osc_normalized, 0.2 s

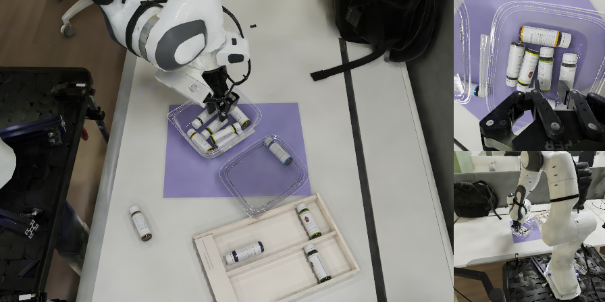R 489 173 49, 10 -10 -99, -74 65 -14, 35. Camera 525 -445 878, -1 53 -85, 100 2 0

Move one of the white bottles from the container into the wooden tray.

[0.001, -0.003, 0.001, 0.000, 0.000, 0.000, 0.22]
